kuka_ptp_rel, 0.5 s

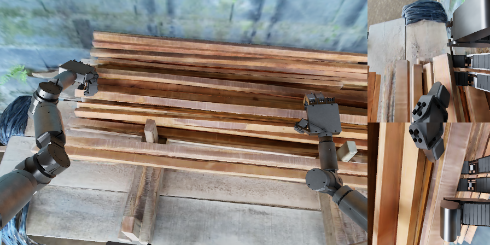R joints -75 84 -132 58 59 46 126, 657 -352 154, 40 0 -92, -83 42 -36, 30, tips -59 -74 129, -68 -112 134, -42 -127 131, -6 -90 63. L joints -131 -80 -131 37 -29 -32 -102, 663 523 153, -45 1 -89, 79 47 -40, 18, tips -56 96 111, -60 124 119, -33 140 123, -11 105 32. Camera 48 53 1041, 51 6 -86, 12 -99 0

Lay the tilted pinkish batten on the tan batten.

R: PTP_REL {A1 -0.04, A2 -0.02, A3 0.05, A4 0.29, A5 0.17, A6 -0.35, A7 -0.98}
R: GRIP(0.0)
L: PTP_REL {A1 1.89, A2 0.32, A3 0.72, A4 -1.02, A5 -8.10, A6 2.06, A7 5.63}
L: GRIP(0.0)
